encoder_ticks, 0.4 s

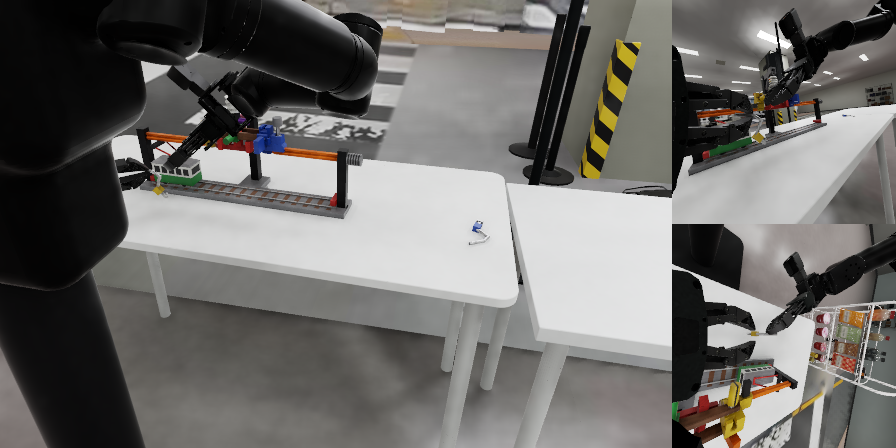R joints -61 -33 85 -89 -37 19 37, 466 91 144, 3 77 -63, 99 6 13, 22. L joints -23 62 -78 -95 -46 8 40, 450 161 118, 72 -69 -4, 10 16 -98, 6. Camera -420 -484 559, 84 19 -50, 22 -98 1
1350,1676,3017,1030,1630,2265,2464,22,1787,2748,1161,962,1524,2143,2500,6

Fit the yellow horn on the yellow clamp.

1355,1705,3021,1061,1634,2258,2470,23,1785,2748,1159,962,1523,2143,2499,0
